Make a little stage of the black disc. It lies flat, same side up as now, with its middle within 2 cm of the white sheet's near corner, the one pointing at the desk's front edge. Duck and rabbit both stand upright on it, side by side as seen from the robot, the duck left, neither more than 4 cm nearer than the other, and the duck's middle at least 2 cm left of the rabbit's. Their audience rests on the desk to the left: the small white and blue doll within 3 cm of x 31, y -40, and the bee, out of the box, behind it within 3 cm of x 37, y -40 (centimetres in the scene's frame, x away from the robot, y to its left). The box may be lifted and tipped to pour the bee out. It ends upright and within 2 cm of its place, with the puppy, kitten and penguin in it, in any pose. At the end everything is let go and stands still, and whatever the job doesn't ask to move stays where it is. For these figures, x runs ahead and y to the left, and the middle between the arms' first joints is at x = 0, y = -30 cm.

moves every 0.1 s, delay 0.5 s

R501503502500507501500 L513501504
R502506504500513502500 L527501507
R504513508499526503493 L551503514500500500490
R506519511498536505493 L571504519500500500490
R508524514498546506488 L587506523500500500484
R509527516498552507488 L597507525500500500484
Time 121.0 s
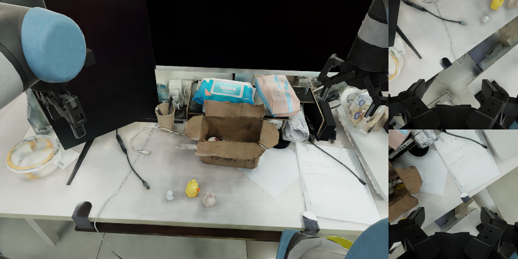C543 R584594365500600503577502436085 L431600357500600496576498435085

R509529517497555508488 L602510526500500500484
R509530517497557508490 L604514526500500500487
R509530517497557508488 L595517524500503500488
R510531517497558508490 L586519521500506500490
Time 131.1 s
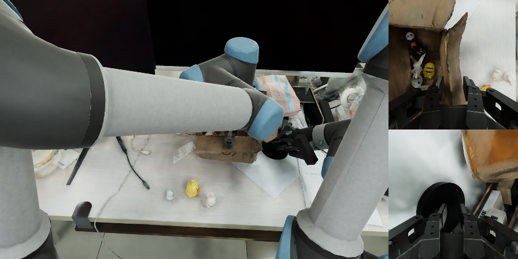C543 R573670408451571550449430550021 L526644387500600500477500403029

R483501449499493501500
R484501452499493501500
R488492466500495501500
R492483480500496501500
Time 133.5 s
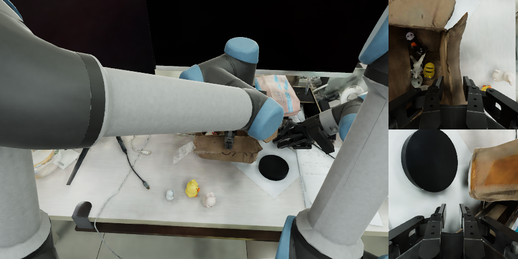C543 R572666407433571521432429520022 L526644387500600500477500403029

R485509500499490501500
R487518501499492501500
R491522498499495500500
R494524496
R495519487
R494513478
R492508470
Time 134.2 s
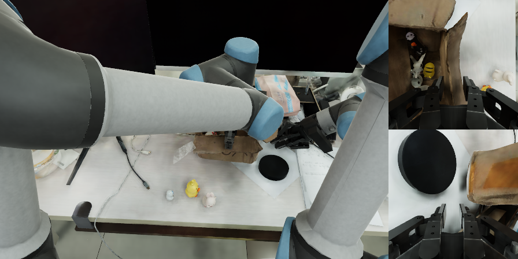C543 R569667407431570516431429516022 L526644387500600500477500403029

R492504465
R491501462
R491500460
R491499458
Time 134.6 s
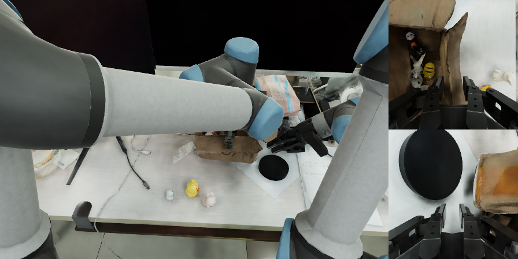C543 R568672406431571514431429515022 L526644387500600500477500403029

R490499456
R490499455
R490499454
R490499455
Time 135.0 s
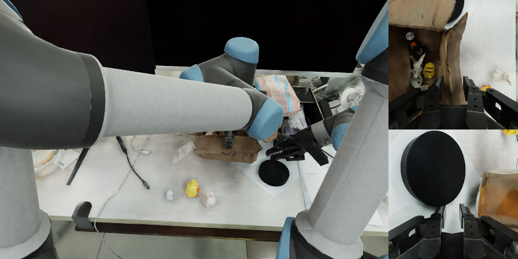C543 R566674398430570514431429515022 L526644387500600500477500403029

R491499457
R493499468
R496499478
R499496492 L505510500
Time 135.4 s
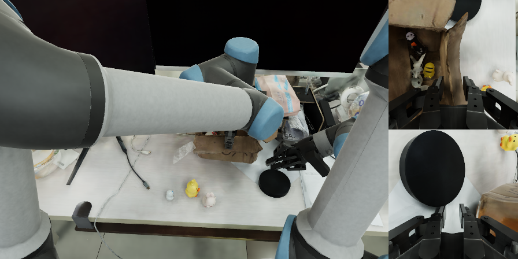C543 R563674386430570514431429515022 L526644387500600500477500403029

R502492502 L510520500501501500490
R503480504 L509526500
R504470503 L507530500
R505466498500499496500 L504525499
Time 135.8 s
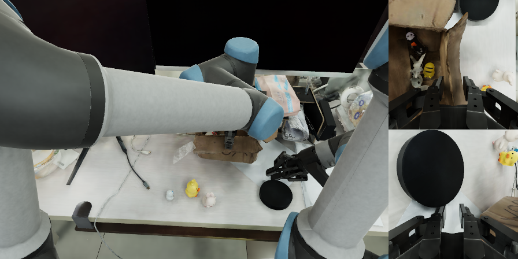C543 R561673378430571514431429515022 L526644387500600500477500403029

R506466492499498492500 L501519499
R512462478498495482510 L500514498
R518459466497493472510 L499510498
R523454455496490464517 L498508498
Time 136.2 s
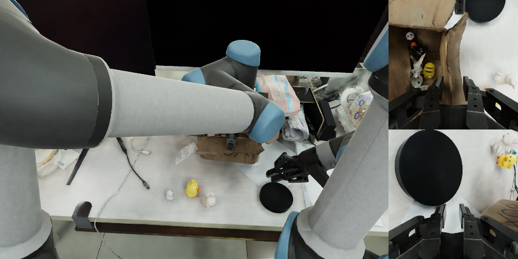C543 R561672377430571514431429515022 L528646388501600500476501403029

R527450447495489458517 L498506498
R525454450495490461514 L498504499
R523458456496491466511 L499502499
R517470469497494476507 L500501500500500500520
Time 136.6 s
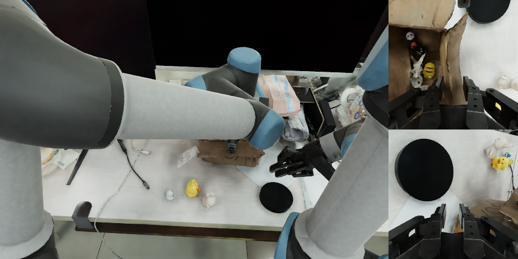C543 R563663374437577511425436513022 L529650388501600501476501403029

R511480481499496485500 L499500500500500500520
R506488490499498491500 L499500500500500501520
R503493495500499496500 L499500500500500501520
R502496498 L499500500500500501520
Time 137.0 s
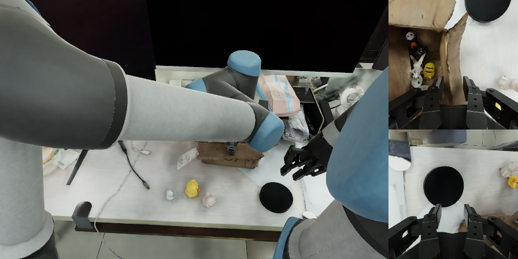C543 R569653364460592505409460508037 L529652387500600501476501403029

R501497499 L500499500500500500505
R501498500 L500499500
hold
hold
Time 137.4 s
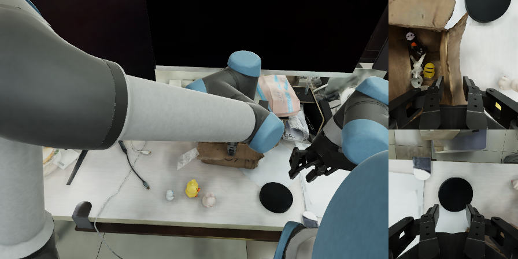C543 R572648358475597502403475504042 L529652387500600501476501403037

hold
hold
hold
hold
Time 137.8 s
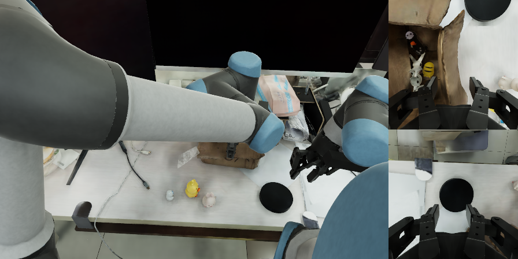C543 R572647357476597502403476504042 L529652387499600501476500403049

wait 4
L500485500
L500472500
L497452500
L494436499
L479428497
L464425494
L444429491
L429435488
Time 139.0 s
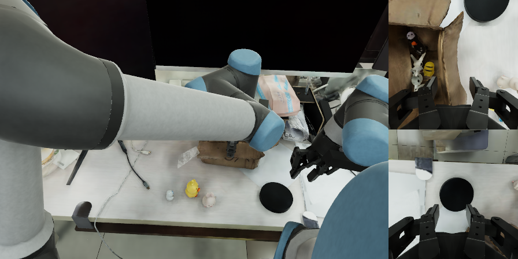C543 R572647358476597503403476504042 L529649387500600501476500403049

L418441486
L411447484
R487499499500500498500 L406453482
R473497499500499496500 L403457481
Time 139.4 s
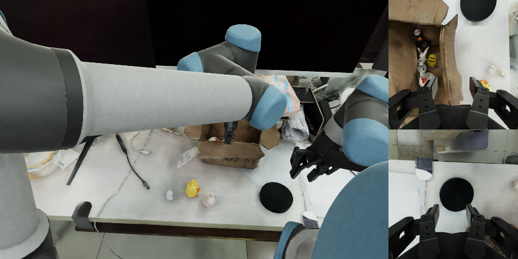C543 R572647358476597503403476504042 L523631386500600501476500403049

R450496498499499494506 L401462479499500501506
R430494497499498492506 L400466477499500501506
R414495496499498490510 L399471475499500501515
R404496496499497489510 L398476474499500500515
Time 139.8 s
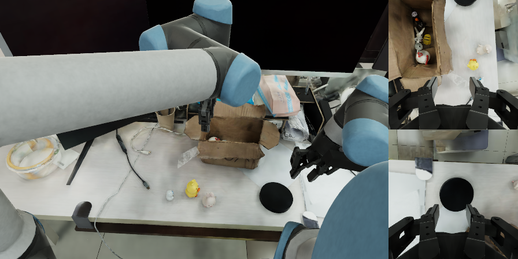C543 R572647358476597503403476504042 L503617382500600501476501403049

R399501496499497489506 L398481472500500500520
R396506495499497488500 L397485471500500500518
R397512495499497489500 L400488471500500500520
R399516495500497489500 L402490471500500500517
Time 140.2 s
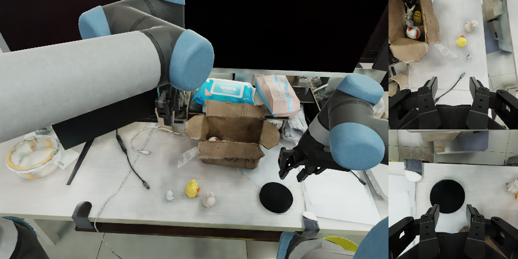C543 R560646357481598501402481503046 L480608376500600501476500403053

R412516496500497490500 L416492475499500500515
R425515497500497492500 L429494478499500501512
R448511498500498494500 L452496485499500501506
R467507499500499496500 L470498490
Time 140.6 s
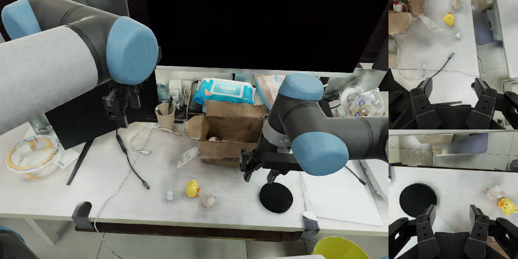C543 R539646355490599500401490501052 L458603370500600501476501403067

R482503499 L484500495
R491501500 L492500497
R495500500 L496501499
R497499501 L498501499
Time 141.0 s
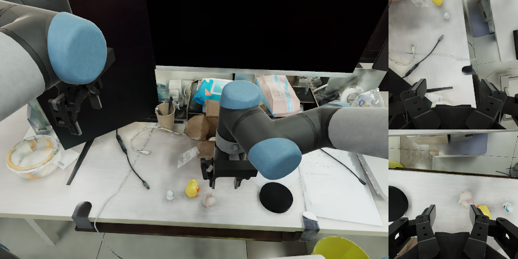C543 R516651353499600499400499499052 L436601363500600501476501403084

R498499501
hold
hold
hold
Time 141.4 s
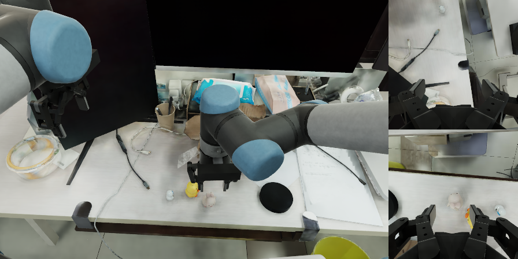C543 R512652353501600499400501499052 L432600361500600500476500403085

hold
hold
R500512500
R500523500500499501500
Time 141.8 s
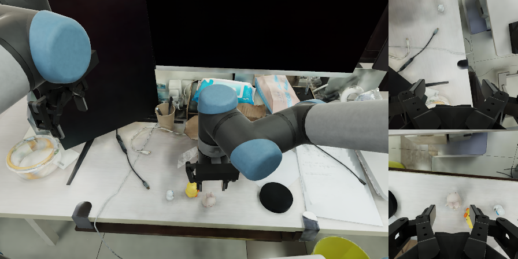C543 R511652353501600500400501498052 L432600361499600500476500403085

R500532500
R500537499
R500537499
R500536499
R501534499
R501533499
R501524498
R501516498
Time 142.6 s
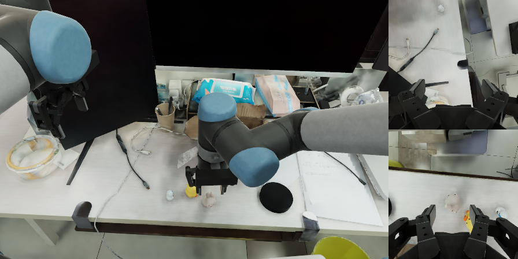C543 R511659353500600500400500498052 L432600361499600500476500403085

R501509498500500500460
R501505498500500500460
R501503498500500500460
R501502498
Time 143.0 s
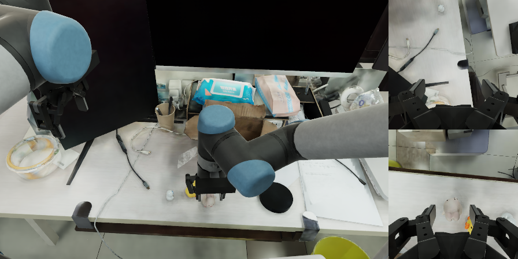C543 R511666353500600500400500497052 L432600361499600500476500403085

R501502498500500500460
R501501499500500500473
R501501499500500500480
R501501499500500500480
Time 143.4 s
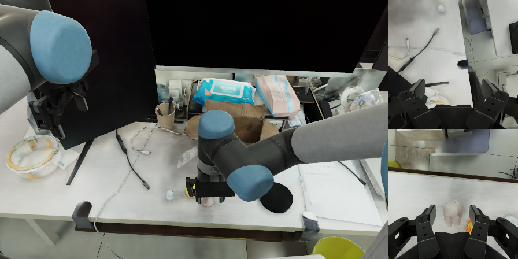C543 R511668353500600500400500497042 L432601361499600500476500403085

R501501499500500500480
hold
hold
hold
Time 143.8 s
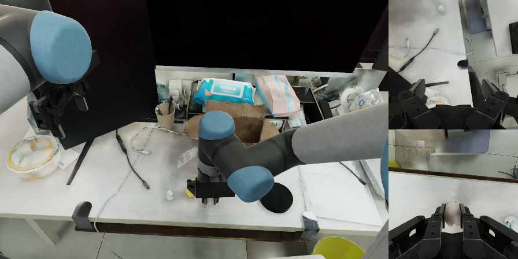C543 R511668353500600501400500497020 L432601361499600500476500403085

hold
R501491499
R501482499
R501475499
R500469500
R500474501
R500481501
R500488501
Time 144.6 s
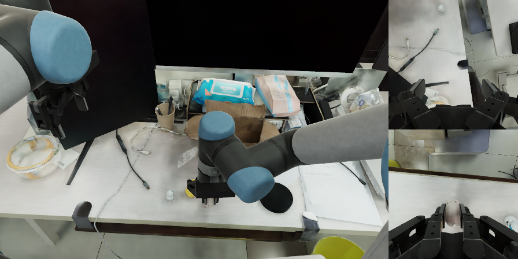C543 R511668353500600501400500497020 L432601361499600500476500403085

R500492501
R499495502
R499496502
R499497502
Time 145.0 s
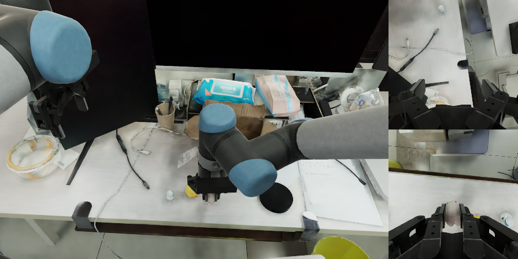C543 R511663353500600500400500497020 L432601361499600500476500403085

R500497501
R500498501
hold
hold
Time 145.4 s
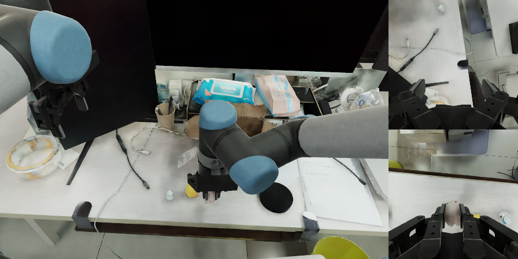C543 R511661352500600500400500497020 L432601361499600500476500403085

hold
hold
R514497500
R527494501
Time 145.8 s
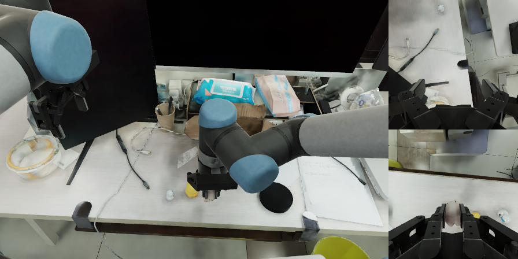C543 R511660353500600501400500497020 L432601361499600500476500403085

R551487502
R570482502
R587481502499501500490
R597481502
R603487502
R606492502
R601499501
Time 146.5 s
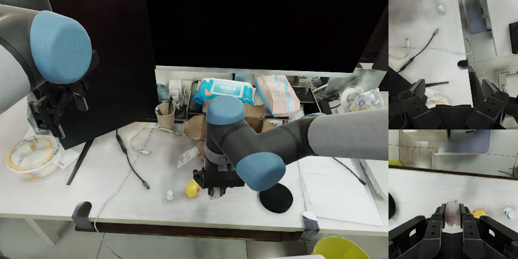C543 R519657354500600501400500497020 L432601361499600500476500403085

R595503501
R575512500
R557518499
R536525498
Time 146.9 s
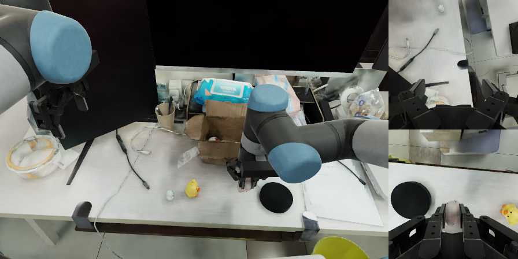C543 R542653357500600501400500498020 L432601361499600500476500403085

R521529498
R511529498
R505528498
R502521498
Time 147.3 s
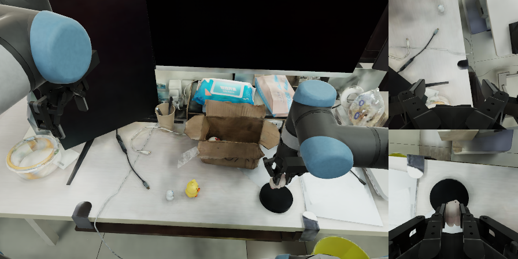C543 R564654359500600500400500498019 L432601361499600500476500403085

R500515498
R499509498499500500520
R499506498499500500520
R499504498499500500520
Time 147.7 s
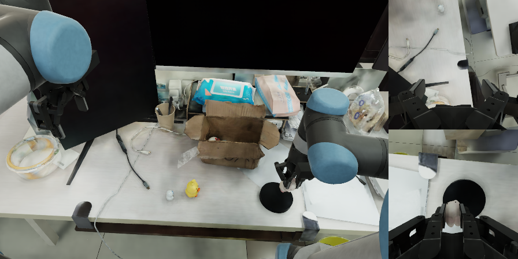C543 R569660359500600501400500498019 L432601361499600500476500403085

R499504497499500500520
R499503497499500500519
R499502498
hold
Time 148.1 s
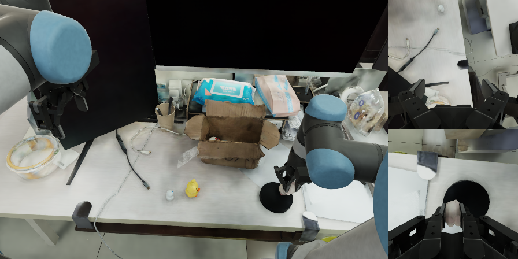C543 R569662359500600501400500498019 L432601361499600500476500403085

hold
hold
hold
hold
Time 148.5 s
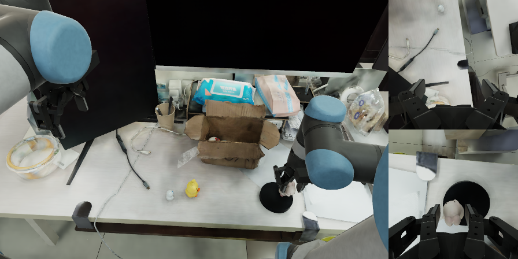C543 R569663358500600500400500498039 L432601361499600500476500403085

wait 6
R500488501
R500476501
R499464501
R497455501
R481455503500496500500
R465457505500492500500
R439467509500487500500
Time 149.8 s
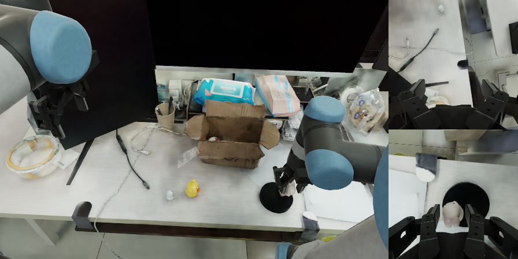C543 R569663358500600499400500498040 L432601361499600500476500403085

R418475512500483500500
R401486515500479500511
R391494516500477500511
R386501516500474500520
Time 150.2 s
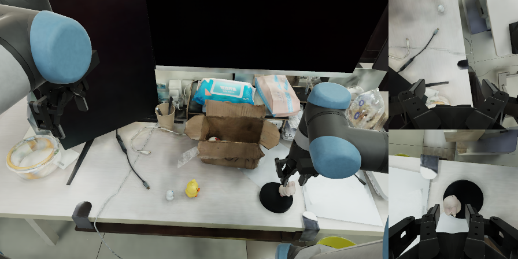C543 R568654358500600499400500498040 L432601361499600500476500403085

R383505516500473500520
R384512516501474500514
R386517516501476500510
R401521513501480500505
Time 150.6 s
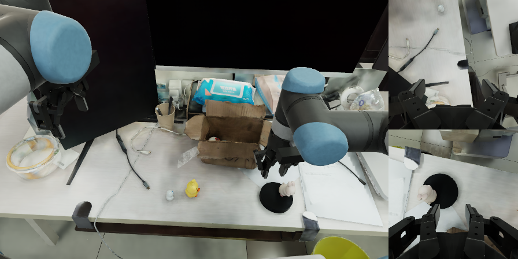C543 R551647361500600499401500485040 L432601361499600500476500403085

R415523511500483500500
R441519507500489500500
R463514504500493500500
R479508502500496500500
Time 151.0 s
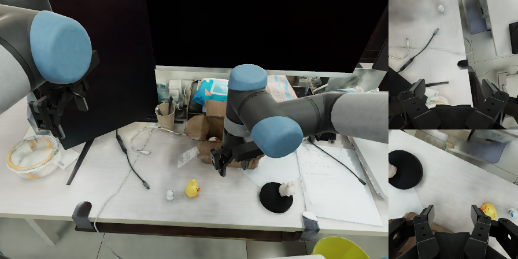C543 R520648364500600500408500461060 L432601361499600500476500403085

R490505501
R495503501
R497502501
R499501501
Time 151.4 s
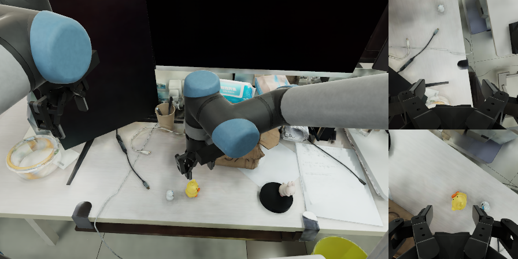C543 R501652366500600500414500450061 L432601361499600500476500403085

hold
hold
hold
hold
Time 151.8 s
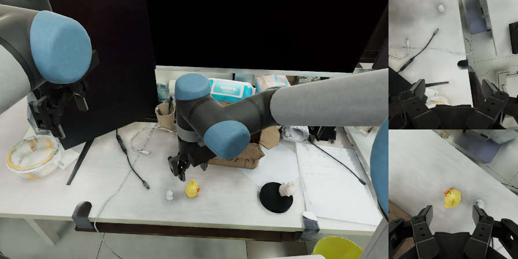C543 R499653366500600500414500448061 L432601361499600500476500403085

R501511500
R502523501
R502531501
R503537501
R503537501
R503536500
R502534499
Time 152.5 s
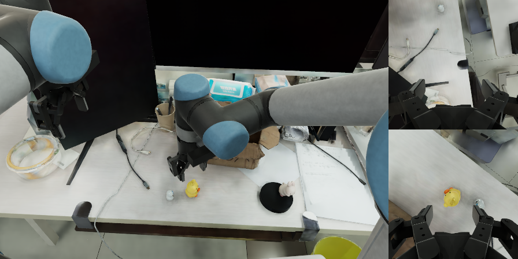C543 R498654367500600500415500448061 L432601361499600500476500403085

R502533499
R502524499
R502516499
R502509499499501500460
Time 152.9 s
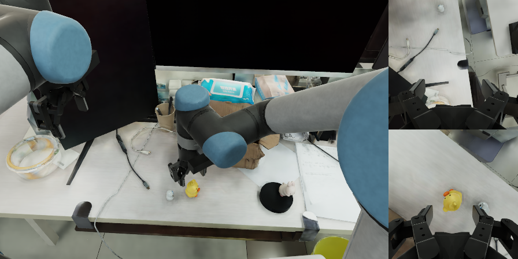C543 R498663367500600500415500448061 L432601361499600500476500403085

R502505499499501500460
R502503498499501500460
R502502498
R502502498499501500460
